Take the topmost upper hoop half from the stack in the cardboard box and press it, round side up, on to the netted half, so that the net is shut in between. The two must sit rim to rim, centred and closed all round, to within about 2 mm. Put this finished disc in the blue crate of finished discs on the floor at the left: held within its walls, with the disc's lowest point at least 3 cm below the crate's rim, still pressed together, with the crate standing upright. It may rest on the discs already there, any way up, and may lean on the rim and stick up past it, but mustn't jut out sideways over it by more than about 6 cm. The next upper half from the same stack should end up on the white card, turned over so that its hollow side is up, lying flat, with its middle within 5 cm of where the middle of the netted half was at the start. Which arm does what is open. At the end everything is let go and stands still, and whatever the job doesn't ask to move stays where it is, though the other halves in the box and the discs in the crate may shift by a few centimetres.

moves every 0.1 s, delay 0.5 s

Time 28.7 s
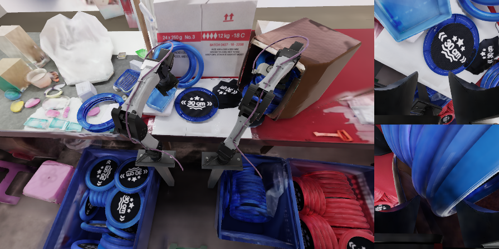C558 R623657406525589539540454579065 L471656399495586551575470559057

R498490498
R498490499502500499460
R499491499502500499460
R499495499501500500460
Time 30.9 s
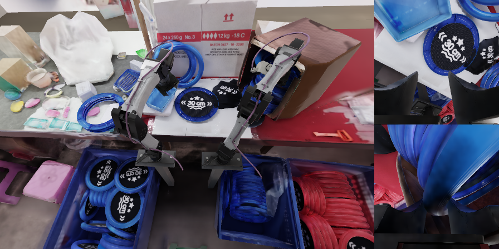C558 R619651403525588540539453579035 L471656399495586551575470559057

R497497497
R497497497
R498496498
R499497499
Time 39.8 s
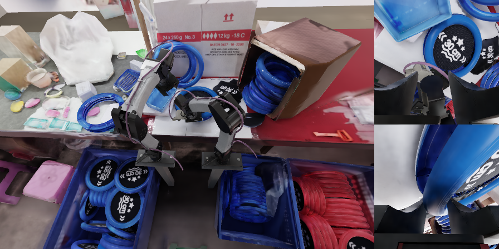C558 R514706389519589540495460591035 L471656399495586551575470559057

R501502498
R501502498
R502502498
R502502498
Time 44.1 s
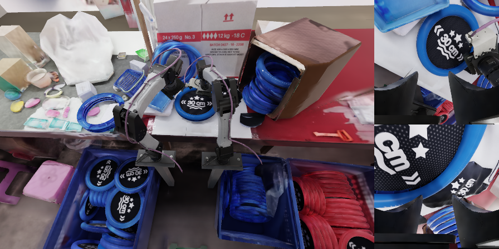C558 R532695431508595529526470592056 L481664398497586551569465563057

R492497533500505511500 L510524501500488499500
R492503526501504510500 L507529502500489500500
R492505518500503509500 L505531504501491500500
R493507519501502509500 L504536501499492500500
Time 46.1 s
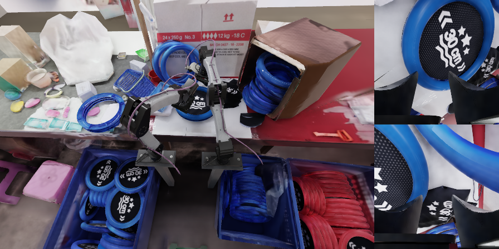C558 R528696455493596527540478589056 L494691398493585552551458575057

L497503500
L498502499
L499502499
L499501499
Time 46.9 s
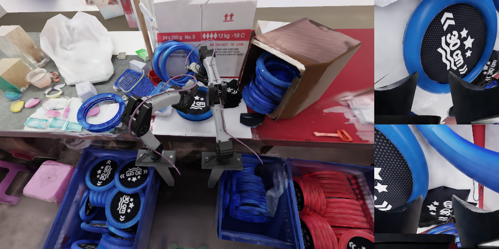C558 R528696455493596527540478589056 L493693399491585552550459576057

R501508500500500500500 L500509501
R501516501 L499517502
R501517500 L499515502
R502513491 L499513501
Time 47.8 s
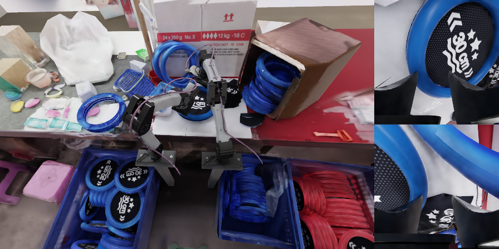C558 R528703457494596526540478589055 L493698398490586551550460577057

R500503500 L502497503
R500503500 L502497503
R500503500 L502497503
R500504497 L503498506503500498500
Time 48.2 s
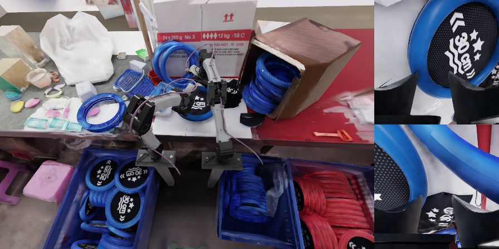C558 R528702457494596526540478589055 L492699397489586550551462577057

R500506494 L504500508504500497500
R501504492 L502503506503500498500
R500504490 L498507501
R500505491497500500500 L497508499
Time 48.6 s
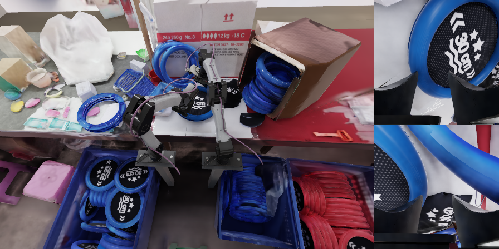C558 R528702457494596526540478589055 L492699398489586550550461577057

R500506491497500500500 L497507500
R500508491497500500500 L497509499
R500510491496500500500 L497510499
R500513491496500500500 L496511498
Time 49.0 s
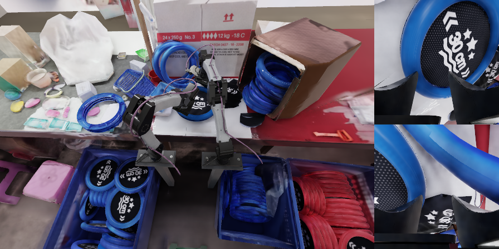C558 R529703458494596528540476588055 L494699400492584553549457576057

R500515491496500500500 L495512498
R500517491496500500500 L495513497
R500520491495500500500 L495513496497500502500
R500521490495500500500 L495511497
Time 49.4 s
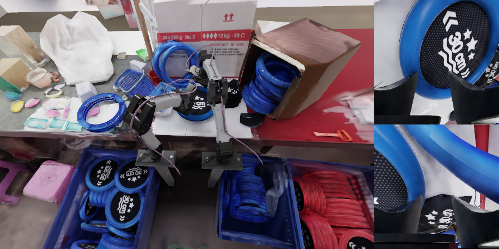C558 R529703458494595529540476588055 L494699400492584554549456575057

R500522490494500500500 L497508498
R499523489494500501500 L497508498
R499522489493500501500 L497507497
R499522489493500501500 L496507497
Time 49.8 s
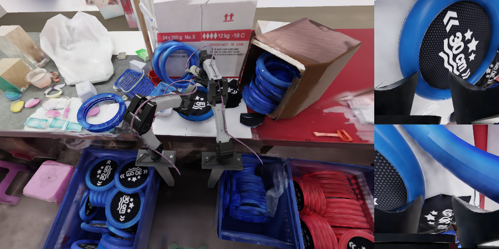C558 R529703458494595530540474588055 L494701400492584554549457576057

R499522489493500501500 L496507497
R499522489493500501500 L496507497
R499522489493500501500 L496507497
R499522489493500501500 L497507497
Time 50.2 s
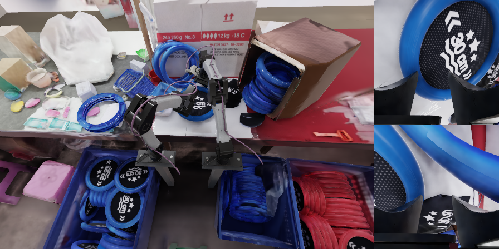C558 R529703458494595532541473587055 L494701400492584554549456575056

R499522489493500501500 L497507496
R500507487493500501500 L497501496
R501493484493500501500 L497495496
R507481481495500500500 L498489497
R510470486 L500483500
R509467490503500500500 L502482502
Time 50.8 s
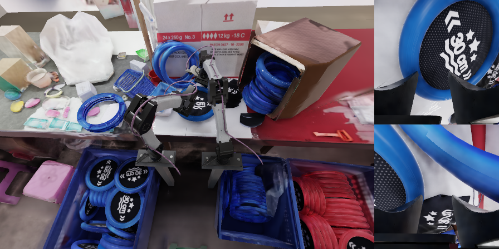C558 R529703458494595532541473587055 L494702400492584554549456575056

R515458484505500499506 L504480503503501497500
R520451481507499497506 L505478503503501497500
R524445480509499496500 L505477503504501497500
R520451488510499497500 L506477504504501496500
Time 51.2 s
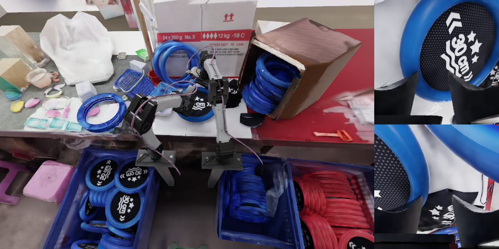C558 R532703452496597523542481589055 L493702398490585551550460577056

R521454487509499496500 L506477504505500495500
R523458483508499495500 L506478502505500495500
R528456478507500494500 L505479499505500495500
R522458485508500494500 L505481499505500496500
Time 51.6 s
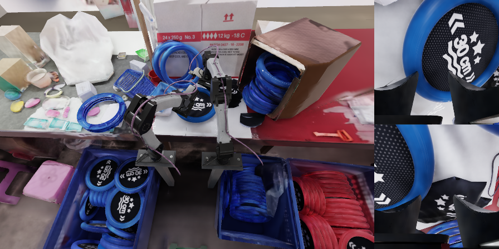C558 R536697445497598521542482589061 L491702397488587549551463578056

R523456485509499494508 L505485496505500496500
R524458480508499494508 L503489494504500496500
R528457476508499493500 L502490493504500496500
R523460483508499494500 L503487497504499496500
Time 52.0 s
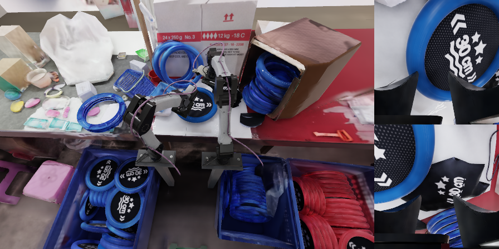C558 R544689439499597524543478588061 L491700396488586549551463578056

R522461482508499494500 L505487497505499496500
R524463477507499494500 L504488496505499496500
R528463471506500493500 L503489494505499496500
R522465479507500494500 L503487497505499496500
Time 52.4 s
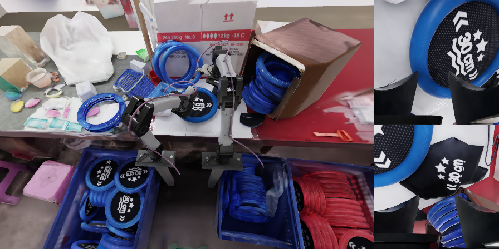C558 R550682433503596526543475587068 L490701394489587549551463577056

R521466476506499493500 L504487498505499496500
R523470471505499493500 L503488497505499497500
R528469466505499493500 L502490494505499497500
R522471474505499494500 L503489497505499497500
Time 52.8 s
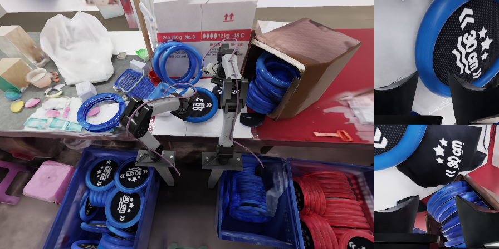C558 R558674427507595530543470585068 L490702390489587549551463577056

R520471473506499493500 L503487501505499496500
R521474469505499493500 L504486503505499496500
R526473464505499492500 L504486504505499497500
R521474473505499493500 L504486504505499497500
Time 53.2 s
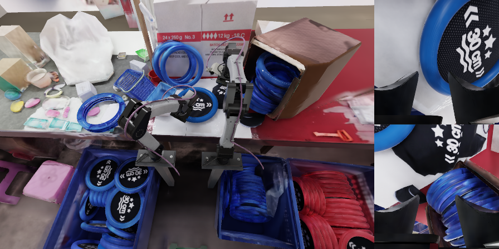C558 R565670420510594532543467584068 L490703388489587549552463577056

R520474473505498493500 L504486504504499497500
R521477470504499493500 L504488504504499497500
R525476464504499493500 L504491503503499498500
R517477472504498494500 L503494503
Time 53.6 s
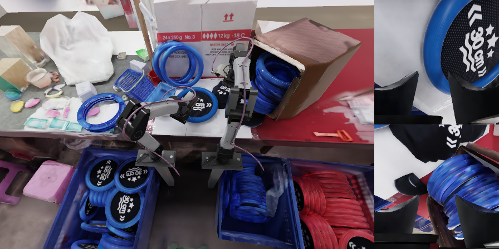C558 R572665411514593534543464582068 L489703387489586549551463577056

R520478476504498494500 L502495503
R525481477504498494500 L502496503
R526483476503498495500 L502496502
R528482484503496495500 L502496502
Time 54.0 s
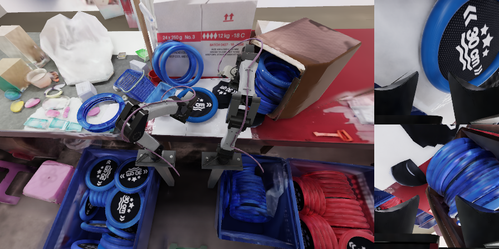C558 R581659402519591537543459580068 L490701388490585552550459576056

R531483492504495496500 L501498501
R530483498504495496500
R532483509504495497500
R533485516504494497500
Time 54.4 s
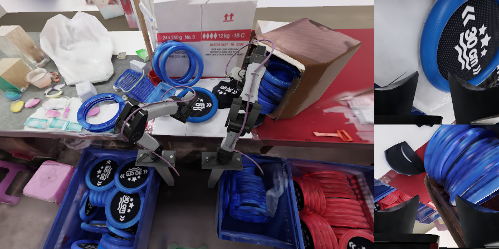C558 R591656395524590537544456579068 L490700388491585552550458576056

R534487517504495498500
R523488513503495498500
R519486512504495497500
R516485511504496497500
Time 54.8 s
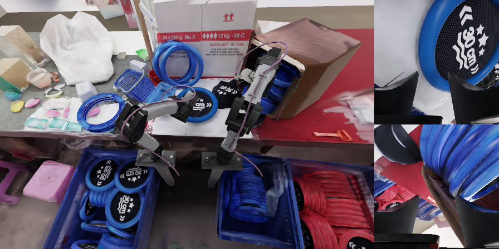C558 R601655393525589537543455578068 L491700388491584553549458576056

R517485510504497497500
R514487509503497498500
R511487508503497498500
R509486507503497498500
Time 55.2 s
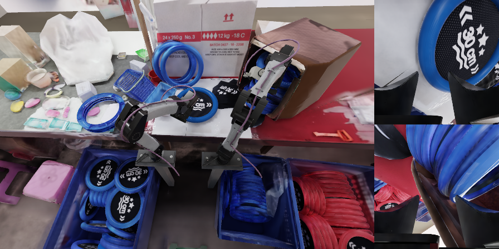C558 R611655398524589538542455579068 L491700388491584553549458576056

R508486506503497497500
R507486506503497497500
R507487505503498498500
R507487505503498498500
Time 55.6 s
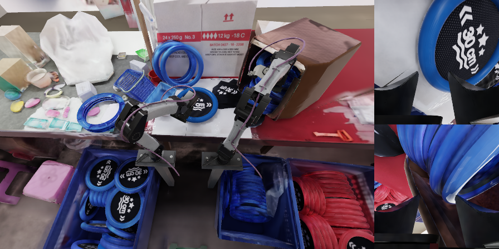C558 R617655400524589538542455579068 L491700388491584553549458576056

R505487504504498498500
R501487503504498497500
R499486503503498497500
R499486503503498497500
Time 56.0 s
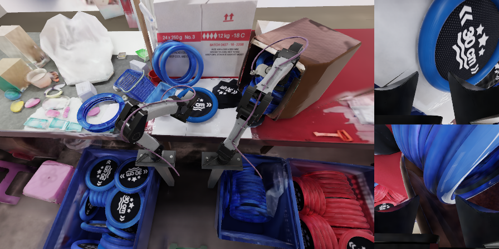C558 R620655401524589538541455579068 L491700388491584553549458576056

R499486503503498497500
R499486503503498497500
R499488502503498498500
R498490502502498498500
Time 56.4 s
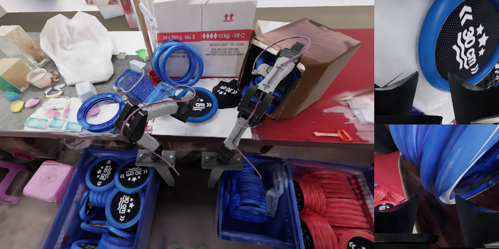C558 R621655402524589538542455579068 L491700388491584553549458576056

R498492501
R498494500
R498495499
R499495499
R499495499
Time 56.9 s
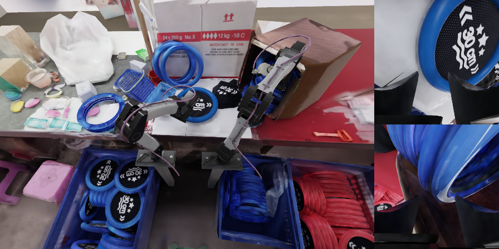C558 R622653402525588540540453579068 L491700388491584553549458576056

R499496499
R499496499
R499497499
hold
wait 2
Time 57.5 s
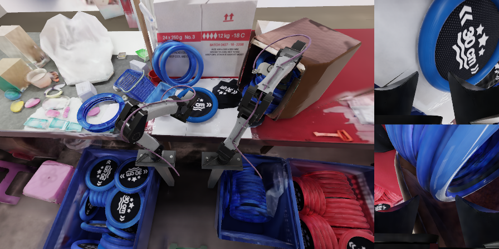C558 R622653402525588540539453579068 L491700388491584553549458576056

R501503503501500500500 L497510498499501500500
R501505506 L493520497498501501500
R501512506 L492525499497501501500
R501519504 L491527501496501502500
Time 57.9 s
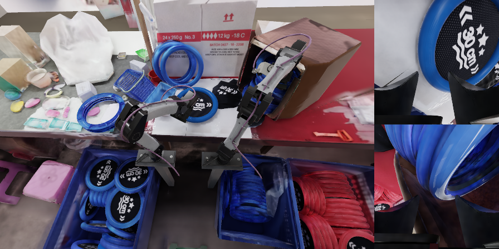C558 R621652402526588541539452579068 L491700389491584553549458576056

R498525503 L492524503496501502500
R496526503498501503500 L492524500495501503500
R495523502498501502500 L493521499495502503500
R495520501 L494518499496501502500
R496515499 L494517498496501502500
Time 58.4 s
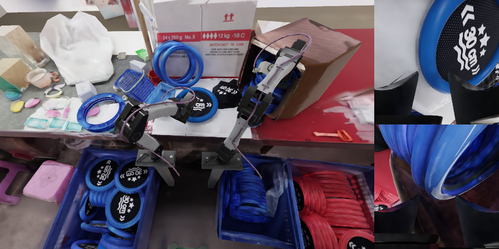C558 R623652404528586543537449577068 L491703390493583555548455575056

R497512499 L494516497496501502500
R497511499498501502494 L494515496496501502500
R497511499498501502494 L494514496496501502500
R497511499 L493514496496501502500
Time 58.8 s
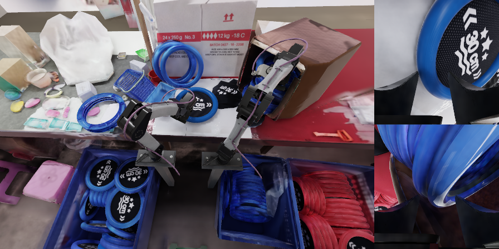C558 R623657405527586543537449578068 L490706391492584554549456575056

R497511499 L494514496496501502500
R498509499 L494513496496500502500
R498507499 L493513495496500503500
R499506499499501501460 L493513495496500503460
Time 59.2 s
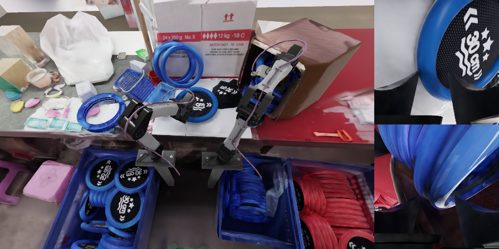C558 R622657405527586543538449578063 L490706392493584554549456575056

R500506500499500501460 L494513495496500503460
R500507498498500501460 L496510496497500502462
R499508498497500502464 L496508497497500502469
R500508498497500501464 L496508497497500502469
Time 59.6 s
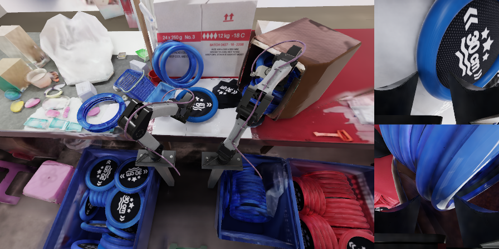C558 R622658405526586543538450578063 L490706392493584554549456575056

R500507499498500501464 L496508497497500502469
R500507499 L496508497
R500507499 L496508497498500502490
R499500498 L499503495498500502490
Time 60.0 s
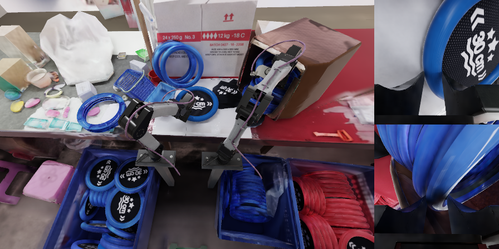C558 R622658405527586544538448577037 L490708391492584553550457575033

R498493498 L502498492497500502490
R495491496 L506491490
R495491497 L510485490
R495491498 L513484491500500500480
R493490497 L514484493
R500500500500500500490 L500500500500500500500
R500500500 L500500500
hold
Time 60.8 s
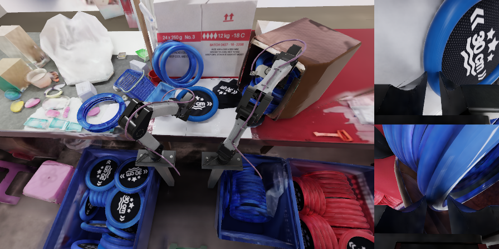C558 R621657404526587542540450577037 L489706388489586550551462577001

L500499498
L501498499
L501498499
R500497499 L500490499
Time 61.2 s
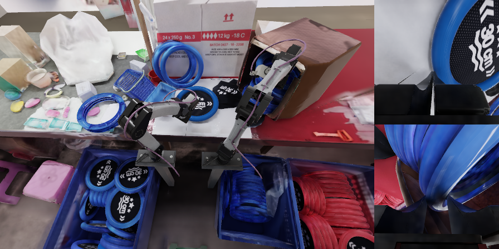C558 R620657403525587542541451577037 L490706386489587548552464577000

R500494500499499498490 L498481498
R500490500 L498475503503500495514
R499487500 L504469512508500489510
R497485499 L508477516507501490540
R497484500500498497490 L510489513504501494540
R495484499501498497490 L508501510501502497529
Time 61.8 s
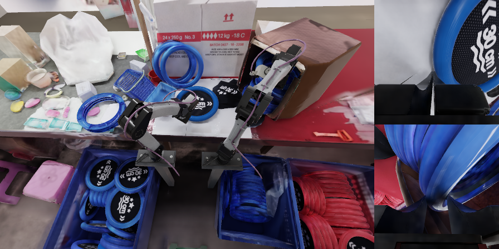C558 R620657403525587542541451577037 L487707384486588546553468578001

R493484498501498496490 L506506510501501498508
R494484498501498496490 L503508509
R495485499501498497490 L500511507
R497486500502498497490 L499509504
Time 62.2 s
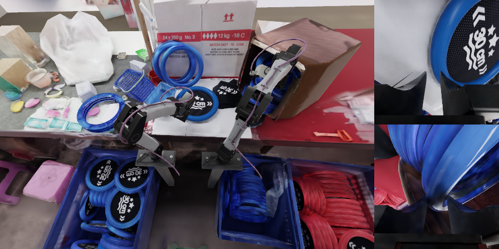C558 R619657402524588541542452577037 L488702387492586550550460577046

R498487500502498497490 L499507504
R498487500502498497490 L500506504
R498487500502498497490 L500505504
R499487501502498497490 L500505503
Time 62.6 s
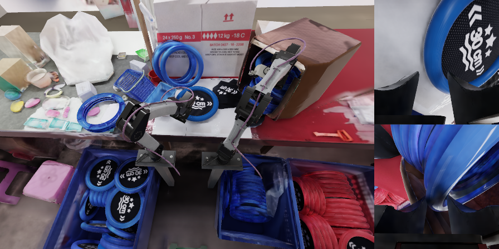C558 R618656402524588540542453578037 L490705390494586551549458576053

R500488502502498497490 L500505504
R501490502502499497490 L500505504
R501491502502500498490 L500504503
R501492501 L500503502
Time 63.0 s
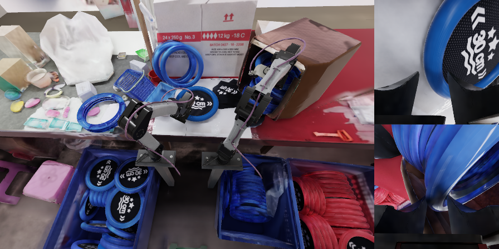C558 R617655401524588540541453578037 L490708391494586551550459576053

R502493501 L500502502
R502494502 L500502502
R502495501 L500501502
R502496501 L501501502
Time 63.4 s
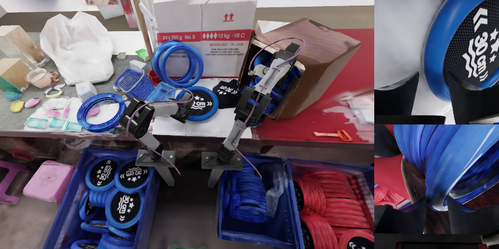C558 R616655401525588540539453579036 L489709392494586551550459576053

R501497501
hold
hold
hold
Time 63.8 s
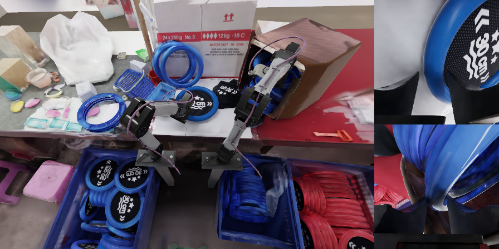C558 R617654401525588540539453579036 L489710393494586551550459576053

hold
hold
hold
hold
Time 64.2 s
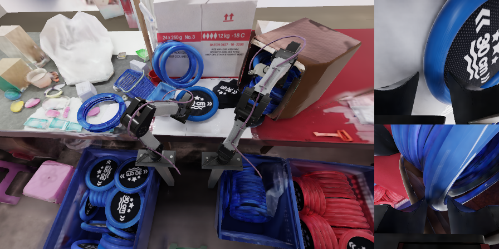C558 R617653401526588541539452579035 L489710393494586551550459576053

L500501501
L500503502
L499504501500500500492
L499504500500500500492
